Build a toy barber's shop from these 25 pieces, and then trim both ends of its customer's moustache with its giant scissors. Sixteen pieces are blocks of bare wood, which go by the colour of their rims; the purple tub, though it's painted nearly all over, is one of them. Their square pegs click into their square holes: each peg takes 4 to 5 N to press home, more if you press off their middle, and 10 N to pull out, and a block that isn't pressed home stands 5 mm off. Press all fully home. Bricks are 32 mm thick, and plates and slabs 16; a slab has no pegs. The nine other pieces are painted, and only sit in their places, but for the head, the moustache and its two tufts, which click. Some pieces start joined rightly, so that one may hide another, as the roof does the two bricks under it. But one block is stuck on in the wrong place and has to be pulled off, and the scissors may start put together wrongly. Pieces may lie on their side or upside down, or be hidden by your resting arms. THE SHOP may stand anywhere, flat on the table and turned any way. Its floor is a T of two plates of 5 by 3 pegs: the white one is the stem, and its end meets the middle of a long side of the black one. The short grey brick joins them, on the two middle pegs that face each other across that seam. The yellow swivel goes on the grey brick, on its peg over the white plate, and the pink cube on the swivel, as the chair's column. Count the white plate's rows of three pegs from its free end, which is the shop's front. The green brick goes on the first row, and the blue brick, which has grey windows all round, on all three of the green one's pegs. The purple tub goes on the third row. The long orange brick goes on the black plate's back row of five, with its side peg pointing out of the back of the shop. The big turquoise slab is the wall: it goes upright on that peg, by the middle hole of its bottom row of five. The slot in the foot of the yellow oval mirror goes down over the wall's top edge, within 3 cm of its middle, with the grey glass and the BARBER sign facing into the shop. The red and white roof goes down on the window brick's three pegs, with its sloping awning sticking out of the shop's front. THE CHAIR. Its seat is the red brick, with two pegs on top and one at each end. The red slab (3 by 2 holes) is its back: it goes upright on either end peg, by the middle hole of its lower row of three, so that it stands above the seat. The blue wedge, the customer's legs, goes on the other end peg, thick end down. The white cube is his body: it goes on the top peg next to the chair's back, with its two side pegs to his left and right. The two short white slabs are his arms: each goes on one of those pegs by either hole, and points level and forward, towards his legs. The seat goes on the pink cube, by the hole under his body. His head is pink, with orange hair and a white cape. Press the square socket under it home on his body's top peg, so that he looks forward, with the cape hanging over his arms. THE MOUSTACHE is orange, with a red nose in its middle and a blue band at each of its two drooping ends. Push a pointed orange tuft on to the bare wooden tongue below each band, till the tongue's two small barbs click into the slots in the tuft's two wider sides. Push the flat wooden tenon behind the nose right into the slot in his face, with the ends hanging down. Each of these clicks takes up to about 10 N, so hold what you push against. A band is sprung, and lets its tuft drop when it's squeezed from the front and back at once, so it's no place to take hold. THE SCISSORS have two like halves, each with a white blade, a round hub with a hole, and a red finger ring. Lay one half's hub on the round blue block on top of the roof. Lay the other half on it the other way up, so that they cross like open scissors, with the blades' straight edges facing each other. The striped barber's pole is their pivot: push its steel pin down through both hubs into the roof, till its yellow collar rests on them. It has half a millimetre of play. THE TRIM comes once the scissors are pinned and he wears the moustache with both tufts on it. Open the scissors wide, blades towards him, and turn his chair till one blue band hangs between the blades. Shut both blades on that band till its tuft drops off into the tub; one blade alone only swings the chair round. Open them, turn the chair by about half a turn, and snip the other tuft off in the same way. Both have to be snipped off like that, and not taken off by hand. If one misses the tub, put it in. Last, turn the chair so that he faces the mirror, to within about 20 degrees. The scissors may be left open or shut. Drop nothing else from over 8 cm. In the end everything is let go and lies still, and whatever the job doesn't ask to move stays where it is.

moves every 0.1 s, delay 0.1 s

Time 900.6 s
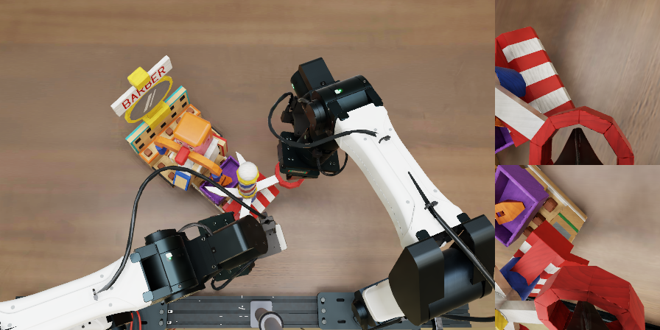C572 R522690305471595486596529498000 L501692279536587535530525408000

L500497502
L500497501
L501497501
L501497501
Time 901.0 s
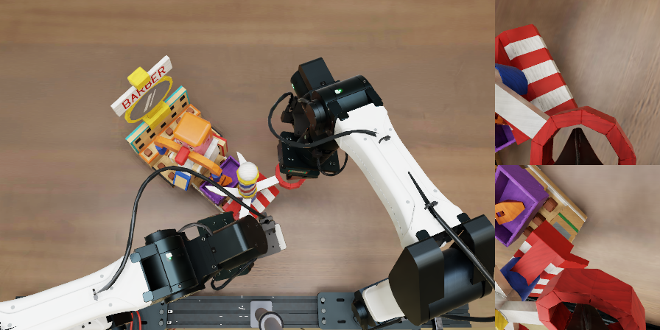C572 R522690305471595486596529498000 L501692279535587536530525408000

R502499490498501501500 L514490505503499497500
R503499481497501502500 L527482508505498493500
R503499480497501502500 L528482508505498493500
R500501487499501503500 L528484507504498492500
R497504496501501503500 L526486507504498493500
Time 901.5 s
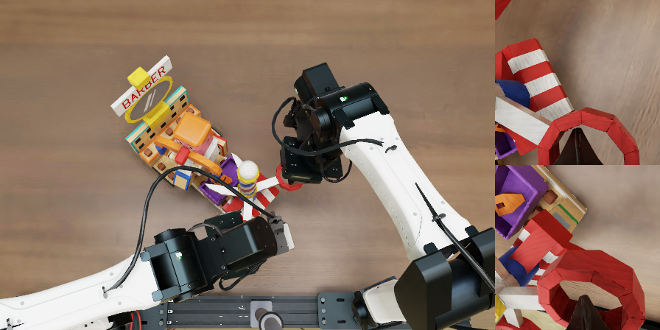C572 R522688303470594487595530498000 L505690280535586537530527409000

R497506496 L527488507503498493500
R498505493 L529488508503498493500
R499504491 L528488508502498493500
R500504490 L527488508502498493500
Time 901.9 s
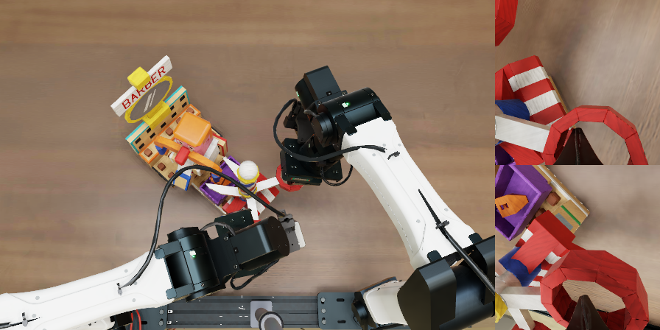C572 R522689302468594489595532498000 L509690281535585538531528409000

R500504490 L524489511502498494500
R499505489 L520489513502497494500
R499505490 L520490510501499494500
R499504490 L521491506500501494500
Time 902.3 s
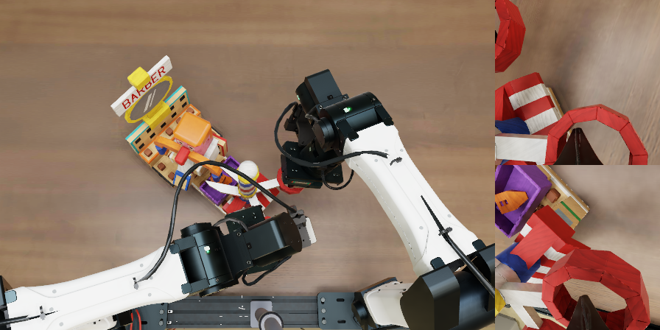C572 R522688301468594490595532498000 L513690282535585539531528409000

R500504491 L520491506500501494500
R500504492 L519491506500501494500
R500505492 L517491506500500494500
R499505493 L516491506500500494500
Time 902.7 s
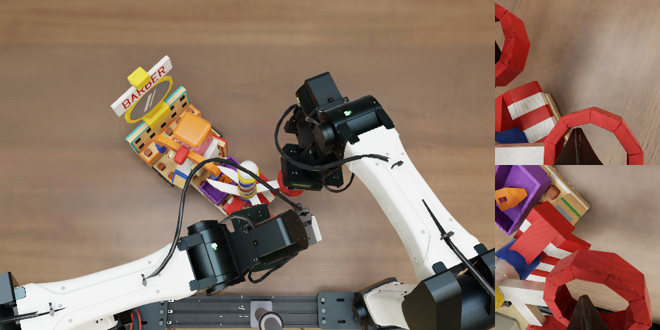C572 R522688300468594490595532498000 L515690283536585538531527409000

R499505489495500501500 L517488508502500493500
R498504485494499502500 L518485511503499491500
R498504481491499502500 L518484512504499491500
R498503477489499501500 L518483514505498491500
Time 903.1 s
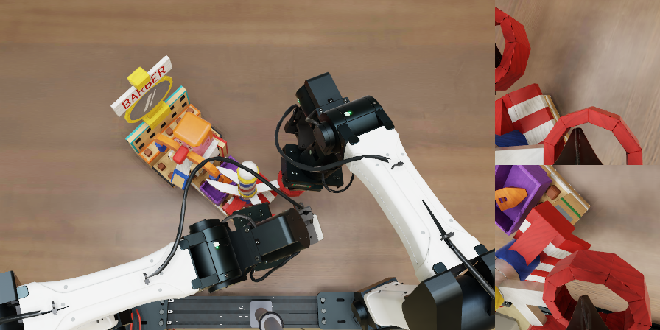C572 R522688300468594490595532498000 L516690283536585538531527409000

R498502475488499501500 L517483514506498491500
R499502473486499501500 L516483515506497491500
R499502473486499501500 L515484514506497492500
R499502472485499500500 L514485514506497493500
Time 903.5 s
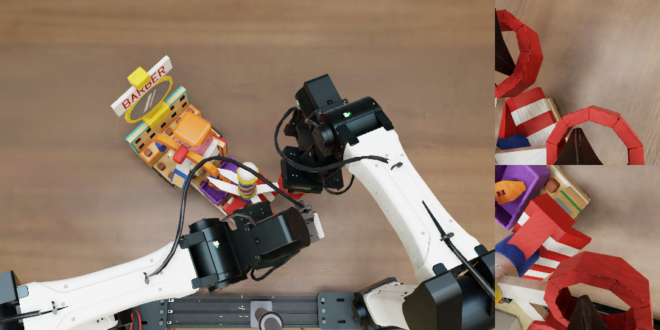C572 R522688299468594488595532498000 L516689284537584539532528409000

R500502473486499500500 L512487513506498494500
R500501473485499499500 L510489512505498495500
R501501473485499499500 L510489512505498495500
R500501473485499499500 L510489512505497494500
R501502479488499499500 L508493508503498496500
R502503483490499499500 L506496505502499498500
R502503486491499498500 L504498503501500499500
R502503486491499498500 L504498503
R502504488493500498500 L503500501500500500500
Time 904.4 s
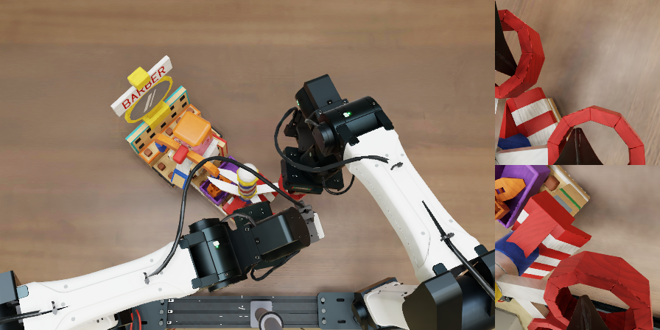C572 R522688298468594487595532498000 L516689284537584539532528409000

R503505491494500498500 L502502499499500500500
R503505494495500498500 L500503497498501501500
R503505496496500498500 L500504496498501502500
R503505499497500498500 L499506495497501502500
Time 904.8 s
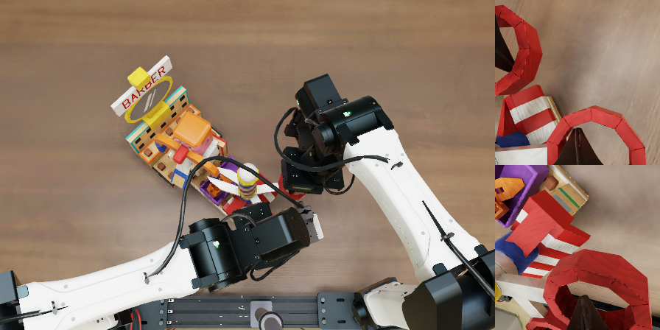C572 R522688298469594487595531498000 L516690283536585538531527409000

R503505498497500498500 L500504496
R503505498497500498500 L501504498
R502505497497500499500 L502503498
R502505497497500499500 L503502499
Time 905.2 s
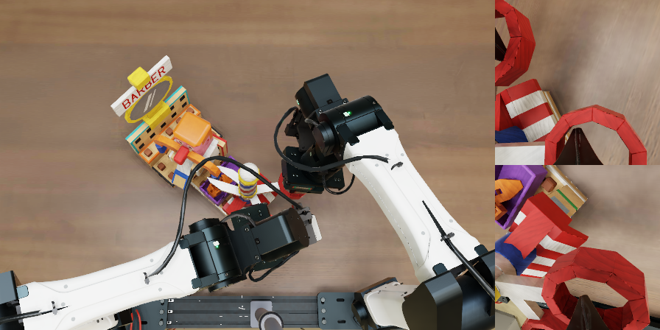C572 R523688299470594488595530498000 L515690283534586537531527409000

R502505497497500499500 L503502499
R502505497496500499500 L503502499
R502505497496500499500 L503502499
R502505497496500499500 L503502499
R502505497496500499500 L503502499
R502505497496500499500 L503502499
R501504497497500499500 L503502500
R501503496 L503501500
R501501496 L503500500
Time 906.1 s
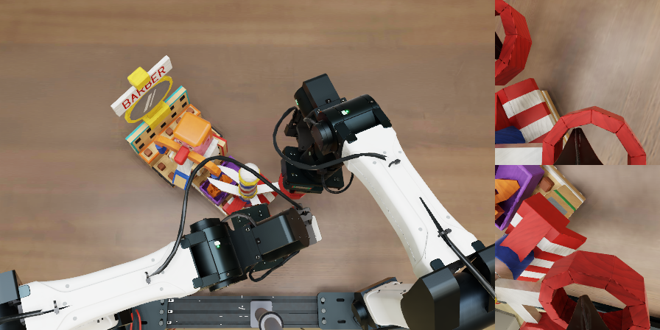C572 R523689299470595487595530498000 L515691282534587536530526408000

R501501497 L503499500
R501501497 L502499501
R501501496 L502499501
R501501496 L502499500
R501501497 L503499500
R501501497 L503499500
R501501497 L502499501
R501501497 L502499501
R501501497 L502499501
R503501508 L494498494
R504501520 L485497487500500497500
R503500521 L478496489
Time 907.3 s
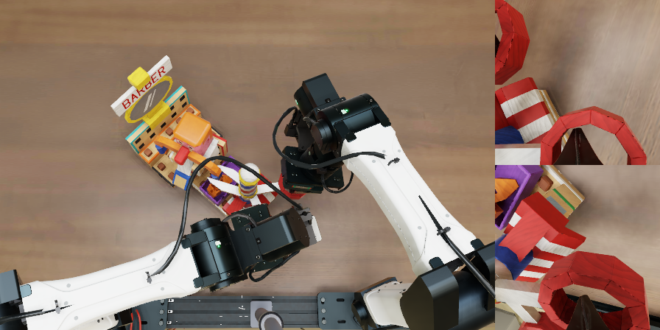C572 R523689299471595485596529497000 L514692282534587536530526408000

R500499518 L477494494501499497500
R499498510 L480496498
R498498508 L480500497
R498499509 L479502498
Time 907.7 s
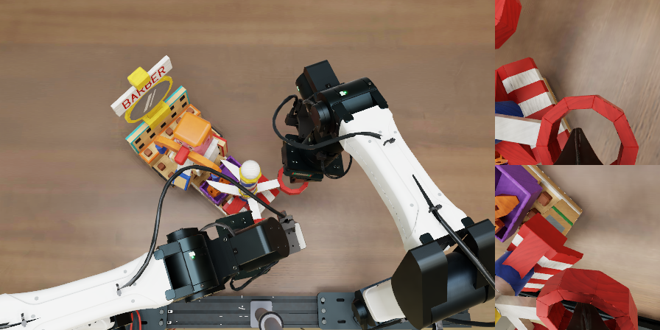C572 R523690304471594484596529497000 L509690279537585537531526408000

R498500509 L479501499
R498499509 L479502499
R498499509 L479503500
R496499507 L480503500
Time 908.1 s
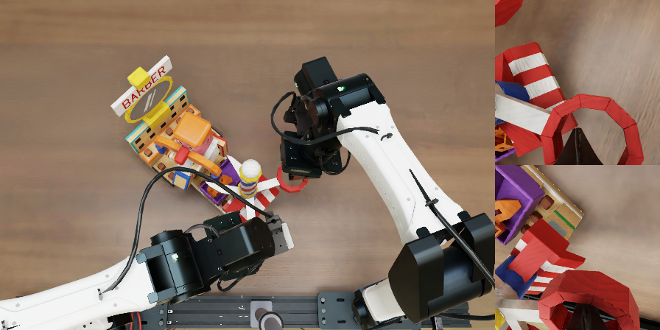C572 R523690305471594484596529497000 L505690279537585537532525409000

R493499505 L481503500500501503500
R494500505 L484503500500501503500
R495500506 L485503501
R496500507 L487502501
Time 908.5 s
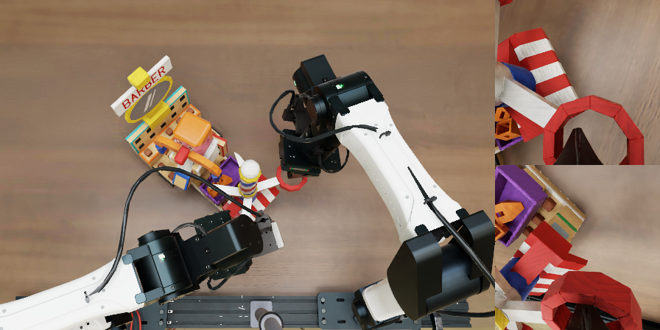C572 R522689306471594484596529497000 L501690280537585537532526409000

R496500507 L488502501
R496499506 L490502500
R496499505 L491502500
R496499505 L492502500
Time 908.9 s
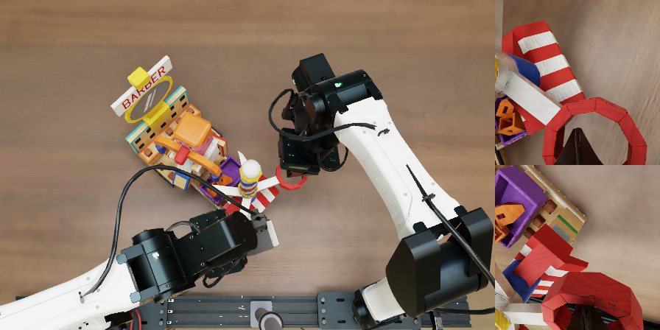C572 R522690306471594484596529497000 L499690280537585537532526409000

R497499505 L493501500
R497501503503501501500 L504494503502500498500
R498502501506501502500 L514488506505499496500
R502497500505501501500 L508487503504499497500
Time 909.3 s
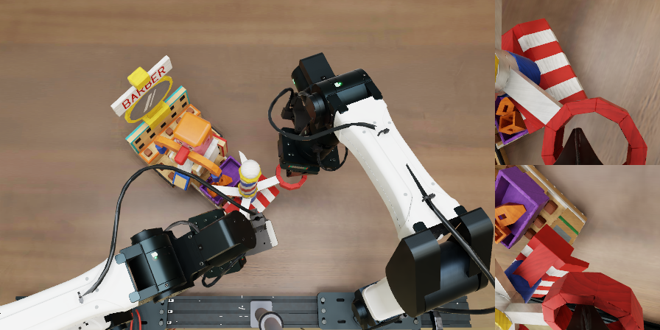C572 R522689307471594484596529497000 L498690280536586537532526409000

R506490499503501501500 L501486501503499499500
R506487503 L497483500503499498500
R505488503501500500500 L495482498502499498500
R506486505 L495479497502499498500
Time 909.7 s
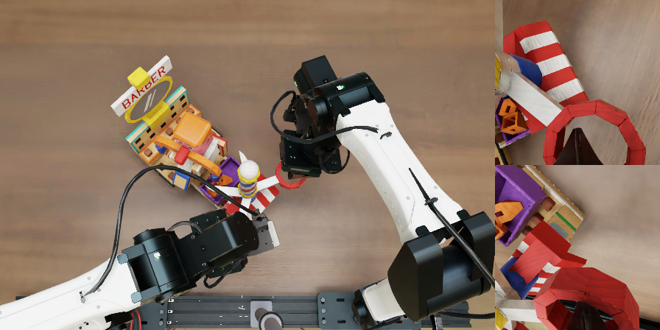C572 R523689306471594484596529496000 L498690280536586538531527409000

R507485505502499499500 L495477496502499498500
R508483505 L494476495502499498500
R508483504 L492475494502498498500
R507488503 L493480496
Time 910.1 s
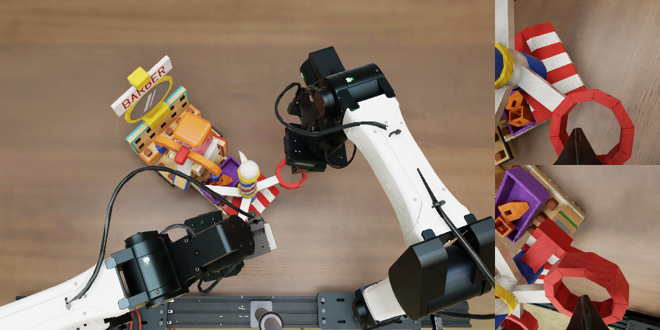C572 R524684307470594485595530496000 L497685279536585538531527409000

R506495501 L496485498
R504500500 L497494499501499500500
R502501502 L498497499500500501500
R500501503 L499500499
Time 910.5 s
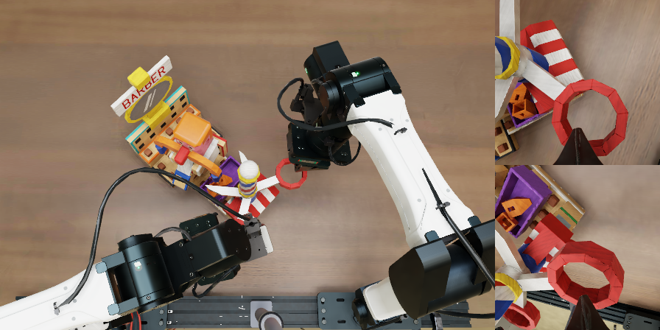C572 R525682307470594485596529496000 L496683277536585538532527409000

R499501503 L500502498499501501500
R499500504 L500503498
R500500504 L500503497
R500500504 L499502498
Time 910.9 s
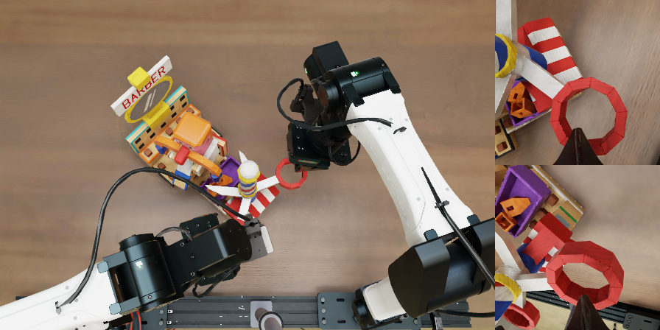C572 R525682307471594484596529496000 L496683277535586537531527409000

R500500504 L499502498
R500500504 L499502498
R500500504 L500501498
R500500504
R500500504
R500501503
R500501503
R500501502
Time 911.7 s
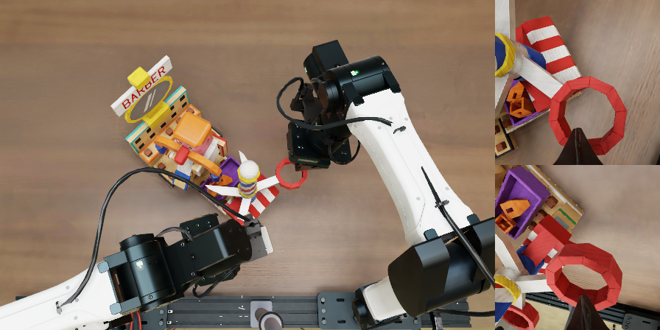C572 R525682307471595485596529497000 L495684277535586537531527409000

R499500502
R499500502
R499500502
R499500502
R499500502
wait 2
R505498504505502500500 L499485504500498498540
R511496507509505499500 L499470507500496496540
R512495506509505499500 L499467508500495496540
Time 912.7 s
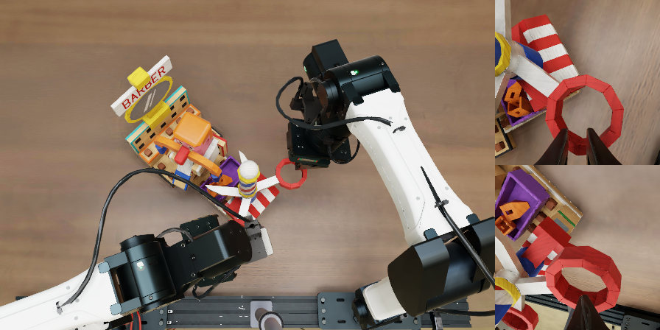C572 R525682308472595486596528497000 L495683277535586536530526408026

R517494503511506498500 L495461513501492493540
R521495502512507498500 L487463516500489492540
R522497501512507497500 L483464517500488492524
R524497502514508497500 L483460519501487491508
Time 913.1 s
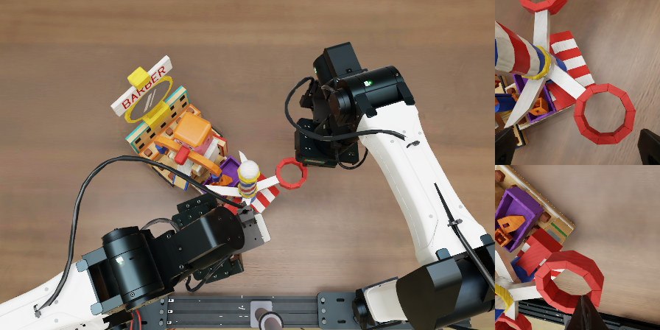C572 R529681309473596497596526495000 L494673280538584540539525411084

R525497504515508496500 L483460520500486491500
R525497504515509496500 L483463520500486492500
R528496505517510496500 L481464522499485491500
R531496505518510495500 L480467523499484490500
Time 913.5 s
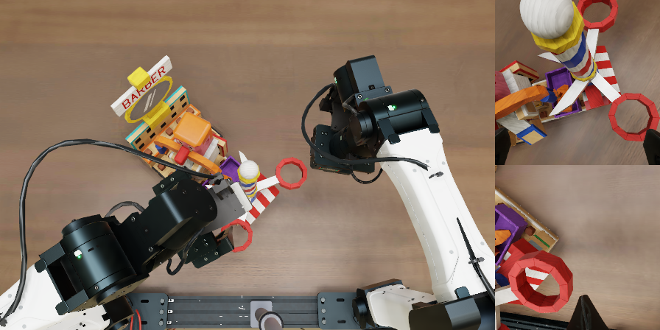C572 R535680309477597509597524492000 L490663286539580546552522417089

R525497505514508496500 L484476518499487492500
R525496507516508495500 L487485520499487491500
R527497507517508495500 L487491525500485490500
R533498505519510494500 L482497532500482488500
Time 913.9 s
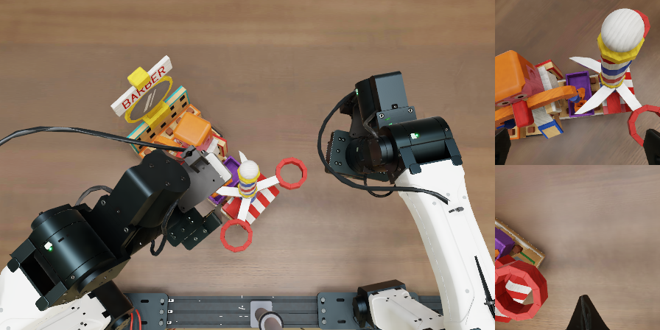C572 R543679309483595525597521487000 L484656294538577551566516427089

R535494506521511494500 L482503533501481487500
R532494508520510494500 L484508530500483487500
R528494509518508494500 L488506527501485488500
R521496509514506495500 L493500521502489490500
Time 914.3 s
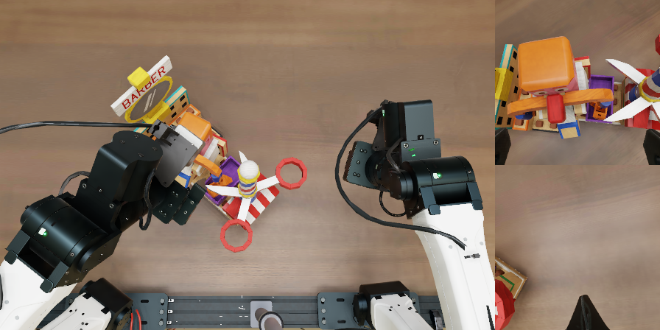C572 R553678308491591541596519479000 L476659302533576557581509442089

R517496508512504496500 L497498519503492491500
R515497508511503496500 L498498518504493492500
R514497507511503496500 L497499518503493493500
R512497506509502497500 L498498516503494494500
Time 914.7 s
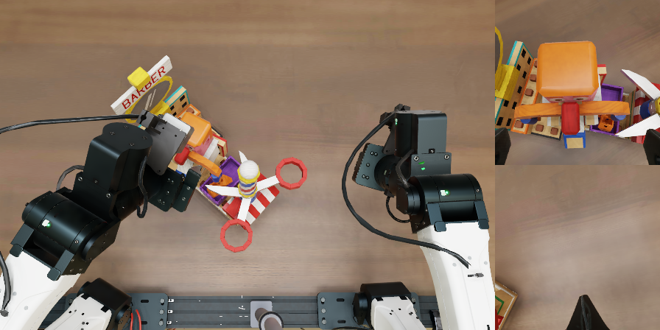C572 R557678309496587548595518476000 L474661306532574559586504449089

R510496506508502497500 L500497515503496495500
R509496506508502497500 L502500514503497496500
R509498505507502497500 L503502513502498497500
R509498504507502498500 L503503513502498498500
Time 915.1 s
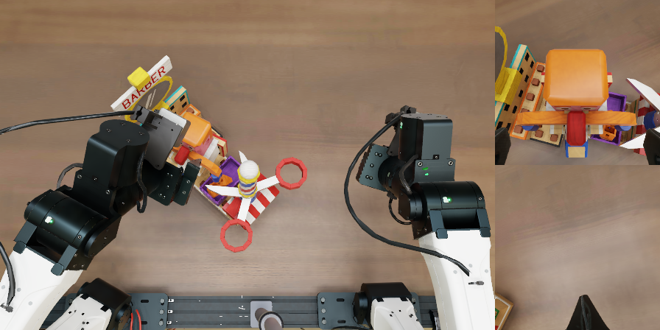C572 R559677310498585552595518474000 L474662309533572561588501452089

R509497504507502498500 L503502513502498498500
R507497504507501498500 L502501511502498498500
R505497504506500498500 L501499509502498498500
R505498504505500498500 L500497508
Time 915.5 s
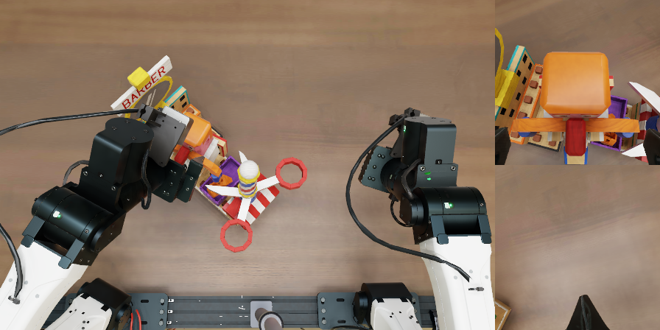C572 R561677310500584555595518473000 L475664311533572561588501452089

R505498504505500498500 L500497508
R504499503504500498500 L500497507
R504499503504500498500 L500498507
R504499503504501499500 L500498507
R504499503504500499500 L499498507
R504499503504500499500 L499498506
R504499503504500499500 L499498506
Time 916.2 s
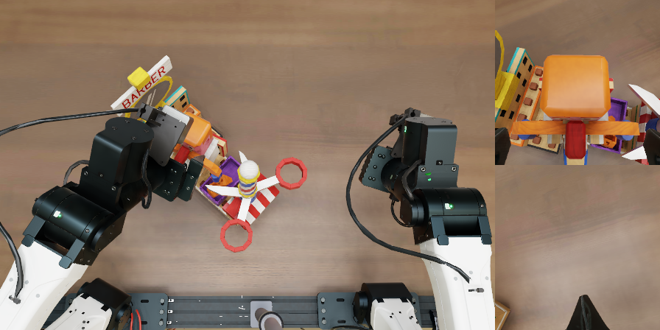C572 R561677310500583555595517474000 L475664311533571562588501452089

R503499503504500499500 L499498506
R503499503504500499500 L499498506
R502498503504500499500 L499498506
R502497503504500499500 L500499506
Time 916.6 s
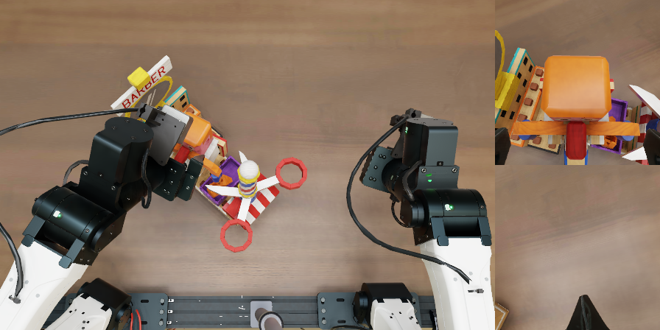C572 R561677310500583556595517474000 L475664311533571562588500453089

R502498502503500499500 L500499504
R502498502503500499500 L500499502
R502499502
R502499502
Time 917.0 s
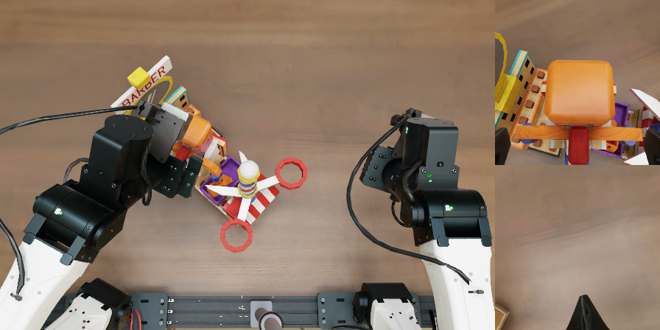C572 R561677310500583556595517474000 L475664312533570563589500453089

R502499502
R502498502
R502498502
R502498502
R502499502
R502499502 L506505505500501500500
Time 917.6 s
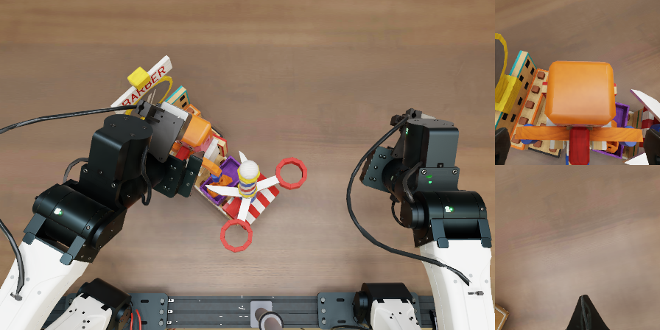C572 R561677311500582557595518474000 L475663313533570563589500454089

R502499501 L511510509500502500500
L511511509
L510511509
L509507509
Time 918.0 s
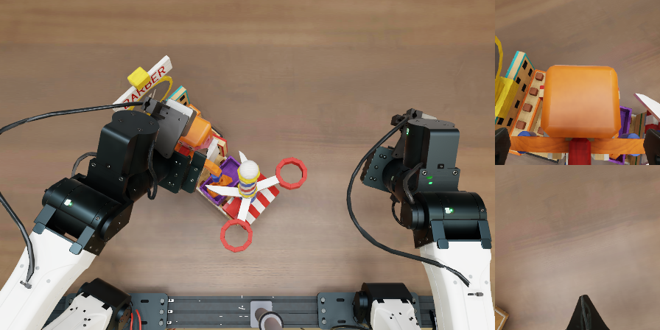C572 R562677311501581558595517474000 L476666315533571562589500454089

L509507509
L509507508
L507505505
L507504504
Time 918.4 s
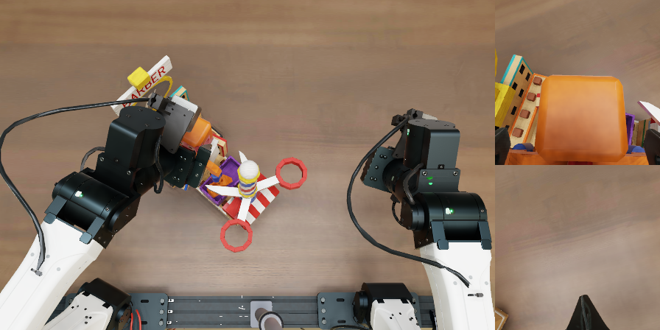C572 R562677311501581558595517474000 L478669318533571563589500454089

L507505504
L507507504
L506506503
L505503501
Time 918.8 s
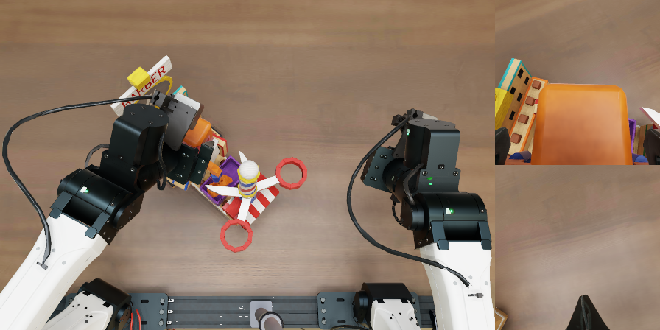C572 R562677311501581558595517474000 L478670319533570563589500454089

L504501500
L502501500
L502501500
L502501500
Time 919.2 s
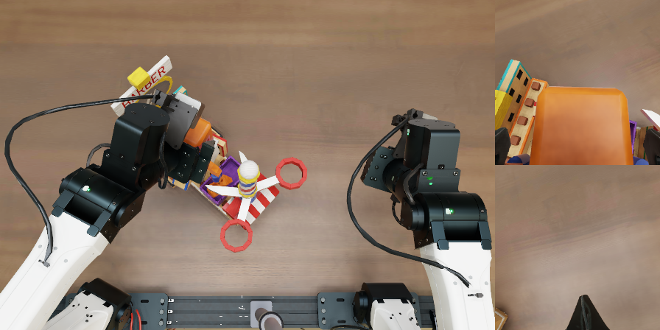C572 R562677311501581558595517474000 L479670320533570563589500454089

L503502499
L503502499
L502502499
L502502499
L502502499
L502502499
L502502499
L502502499
L501502500
L501501500
hold
L500500500501500500495
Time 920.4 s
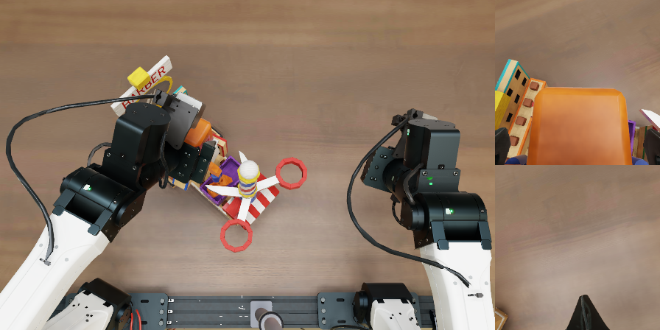C572 R562677311501581558595517474000 L479671320534570563588499453089

L500500500501500500495
L500500500501500500495
L500498500501500500495
L500498500501500500495
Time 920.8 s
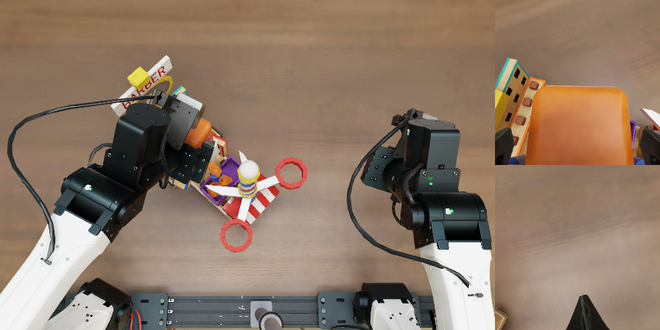C572 R562677311501581558595517474000 L479671320534570563588499453084

L500498500501500500495
L500498500501500500495
L500498500501500500495
L500498500501500500495
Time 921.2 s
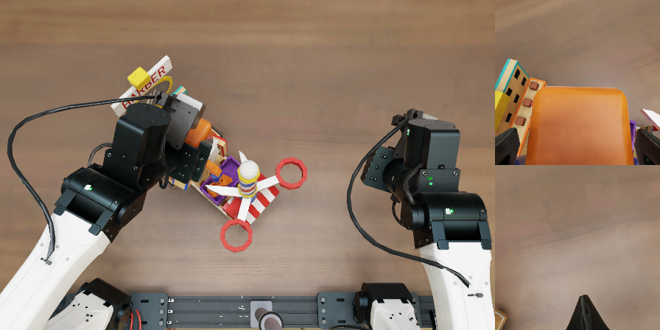C572 R562677311501581558595517474000 L479671320534570563588499453076

L500498499501500500495
L500498499501500500495
L500498499501500500495
L500498499501500500495
